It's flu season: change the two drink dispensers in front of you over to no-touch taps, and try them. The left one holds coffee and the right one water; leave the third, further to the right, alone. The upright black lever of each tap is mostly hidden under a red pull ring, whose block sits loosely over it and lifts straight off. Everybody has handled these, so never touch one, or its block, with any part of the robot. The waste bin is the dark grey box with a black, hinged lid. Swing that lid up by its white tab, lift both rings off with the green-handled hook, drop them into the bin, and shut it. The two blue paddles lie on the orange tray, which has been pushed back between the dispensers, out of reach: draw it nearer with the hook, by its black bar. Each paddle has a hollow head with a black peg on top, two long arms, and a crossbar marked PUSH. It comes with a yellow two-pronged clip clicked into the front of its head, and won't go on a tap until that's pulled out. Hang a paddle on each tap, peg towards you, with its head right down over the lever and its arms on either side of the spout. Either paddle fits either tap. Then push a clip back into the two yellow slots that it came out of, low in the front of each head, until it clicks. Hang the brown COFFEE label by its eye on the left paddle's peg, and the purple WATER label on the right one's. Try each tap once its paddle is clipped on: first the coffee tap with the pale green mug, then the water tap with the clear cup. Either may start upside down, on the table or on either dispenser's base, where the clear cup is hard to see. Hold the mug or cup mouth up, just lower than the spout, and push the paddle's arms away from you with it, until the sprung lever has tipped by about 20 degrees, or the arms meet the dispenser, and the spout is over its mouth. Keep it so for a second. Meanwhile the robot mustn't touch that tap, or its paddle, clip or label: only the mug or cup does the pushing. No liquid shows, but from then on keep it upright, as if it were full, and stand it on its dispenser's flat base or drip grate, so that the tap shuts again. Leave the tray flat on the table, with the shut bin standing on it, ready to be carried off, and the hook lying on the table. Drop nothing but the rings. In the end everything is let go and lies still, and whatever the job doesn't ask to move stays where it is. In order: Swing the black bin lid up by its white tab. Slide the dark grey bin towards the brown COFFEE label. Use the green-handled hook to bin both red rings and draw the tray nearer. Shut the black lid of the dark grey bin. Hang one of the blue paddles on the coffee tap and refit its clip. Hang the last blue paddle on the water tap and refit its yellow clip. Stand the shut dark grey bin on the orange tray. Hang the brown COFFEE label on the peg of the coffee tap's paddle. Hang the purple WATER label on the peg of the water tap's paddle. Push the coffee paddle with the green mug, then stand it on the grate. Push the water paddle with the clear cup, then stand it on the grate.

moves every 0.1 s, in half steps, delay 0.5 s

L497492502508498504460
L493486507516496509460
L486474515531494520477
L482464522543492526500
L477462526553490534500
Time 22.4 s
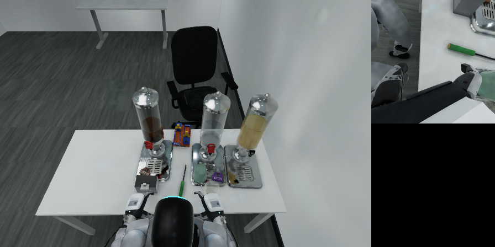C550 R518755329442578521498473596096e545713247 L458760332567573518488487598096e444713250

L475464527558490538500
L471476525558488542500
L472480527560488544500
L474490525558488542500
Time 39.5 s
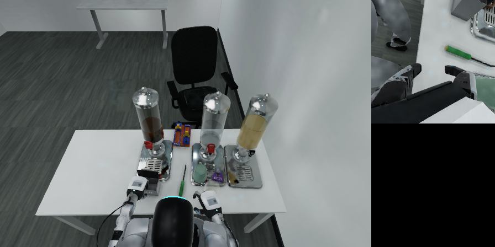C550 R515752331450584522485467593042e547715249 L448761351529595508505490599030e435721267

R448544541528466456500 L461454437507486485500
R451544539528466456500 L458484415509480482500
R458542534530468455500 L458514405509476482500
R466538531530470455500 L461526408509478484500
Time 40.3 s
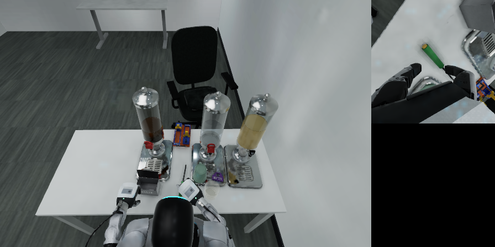C550 R499757348482590541432459561042e549727270 L440753337536592512494489599030e437711254

R496520505525484466500 L492594404490478485500
R502520499524484469500 L500600408487478485500
R505524494522488475500 L511608414485476486500
R510526493523488477500 L519612419484476487500
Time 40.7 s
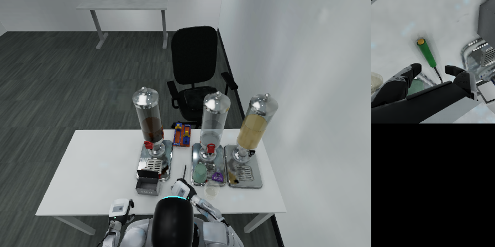C550 R496762353498583555412472539042e555725282 L434760322542589521479487597030e445705245

R512526489517490483500 L514598425484478491500
R515526490515492487500 L502584426488480496500
R510518493513496494500 L495558436492484498500
R507510503512496496500 L496544445492486498500
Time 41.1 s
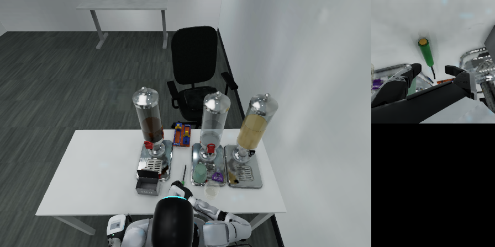C550 R495765353506575566404485526042e561719295 L432773310545586523468491594030e448706244

R507500510511498498500 L500524458492492498500
R505492518509500499500 L501514470493496497500
R500486517510500500500 L503508476494498499500
R499482520510500500500 L504506478494498499500
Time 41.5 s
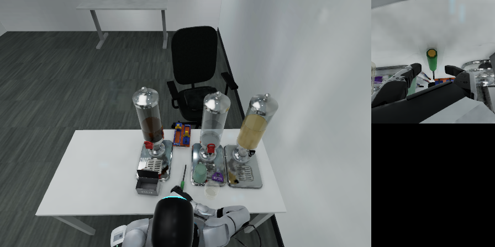C550 R496771350509568573402495517042e560713307 L433790301546585526456497590030e450713248

R498482521510500500500 L502504479494498499500
R498482521510500500500 L502504479494498499500
R499486516508500502500 L503504486
R496488512506500501500 L500502490
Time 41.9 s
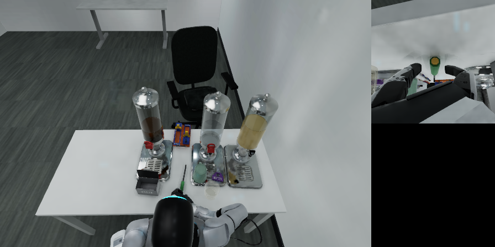C550 R497773348509567574401496515042e559713309 L433793297545585526452498588030e450715249

R497490509 L500502493
R498496504 L499502496
hold
hold
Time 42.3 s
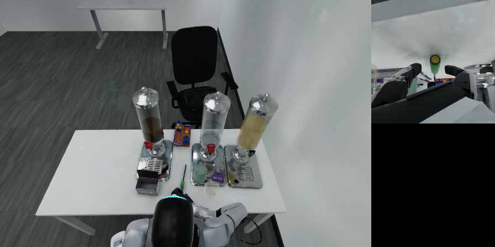C550 R497773350509565575401496516042e558713310 L433794296545586525452499588030e450715249

hold
hold
R500508507
R500514514
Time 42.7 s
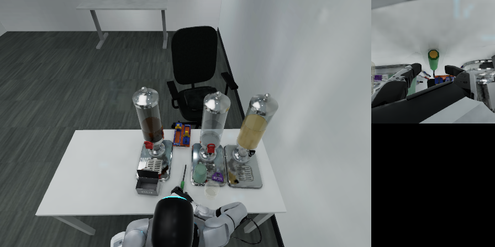C550 R497771351509564577401495516042e558713310 L433794295545586525452500588030e450715249

R505518518
R511518519
R509514513499502498500e485496517
R506514513e483496521
R510518510
R514520513
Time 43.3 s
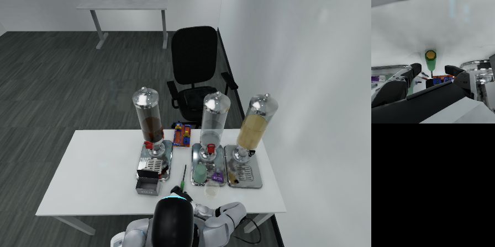C550 R496772352508564577401494514042e557713311 L433794295545586525452500588030e450715249

R513514515
R510508510
R507506507e493498507
R505504504e493498507
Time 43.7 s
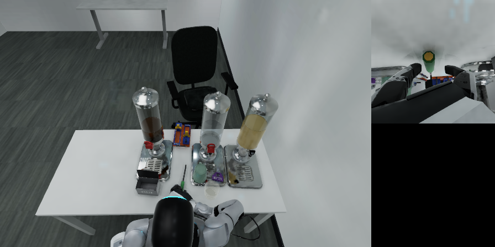C550 R496774354507564577401494514042e555713313 L433794295545586525452500588030e450715249

R508504504
R511504505
R509502506
R508502504
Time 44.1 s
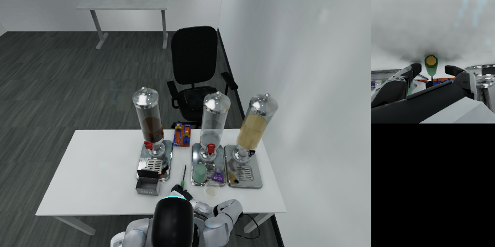C550 R497775356508564576401495514042e554714313 L433794295545586525452500588030e450715249

R505502504
R504500502
hold
hold
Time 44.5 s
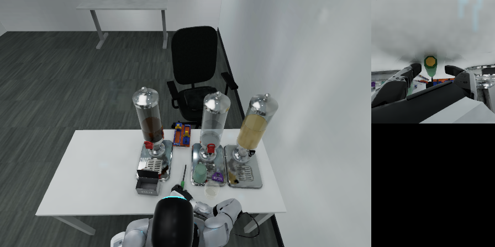C550 R497776356508564576401495515042e553714314 L433794295545586525452500588030e450715249

hold
hold
R499500498500498500460
R499500498501498502460
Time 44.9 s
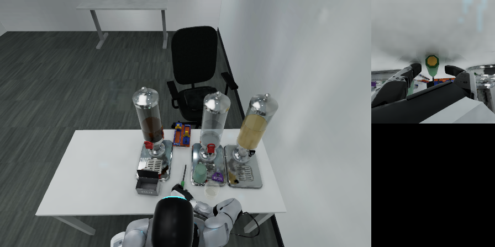C550 R497776356509564576401495515042e553714314 L433794295545586525452500588031e450715249

R499502498501498502487
R497502499501498502487
R498506501500500500487e488502508
R499510498e487504506
R503512498
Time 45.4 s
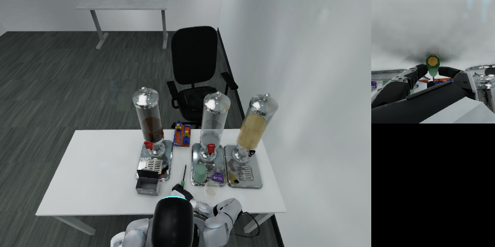C550 R498776357509564576401495516018e553713314 L433794295545586525452500588031e450715249

R506512498
R505500497
R507488495
R498448494494500499490
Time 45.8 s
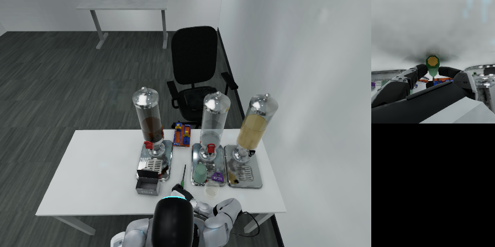C550 R497776357508563577401494514018e553714314 L433794295545586525452500588031e450715249

R483410497
R448392495488498508490
R419396488480498509490
R408400486479496505490e465428548
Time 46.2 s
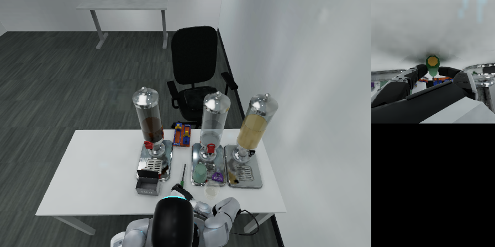C550 R497776357508563577401494515018e552713316 L433794295545586525452500588031e450715249

R406398487484494501490
R409398478490492500490
R411396474493492500490
R411394467497492507490
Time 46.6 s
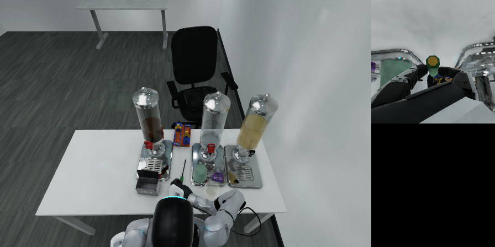C550 R496763359509564576402495517018e555703320 L433794295545586525452500588031e450715249

R409394463501494512490
R404394469500496522490
R400392479502496528490e445492509
R411402501503498529490e460498506
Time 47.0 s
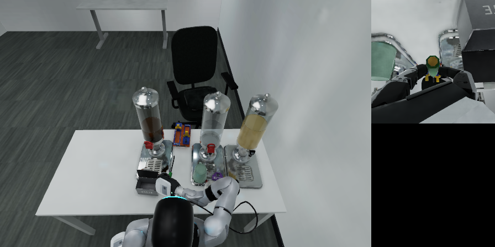C550 R479744357507571570401496513018e547689329 L433794295545586525452500588031e450715249

R422412517507496527490
R444434529506496520490
R457446525506496515490
R474460518505498511490
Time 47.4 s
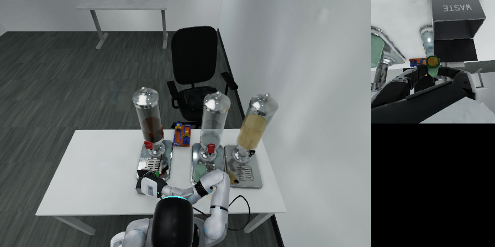C550 R463728350500572569401492508018e537682332 L433794295545586525452500588031e450715249

R484470511503500508490
R490474510505500507490
R490474510505500507490
R490474510505500507490
